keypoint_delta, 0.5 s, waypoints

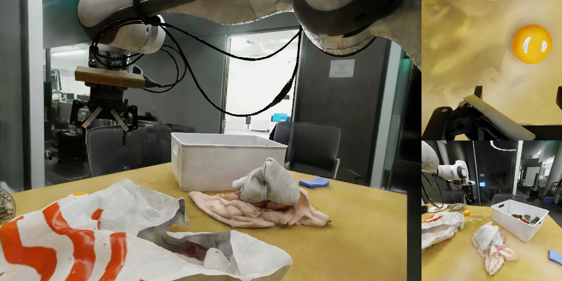R -252 121 655, -5 100 2, -95 -4 -32, 82. Camera 292, 1 14 99, 100 -7 0

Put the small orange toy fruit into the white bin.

R454547458505497489511503501
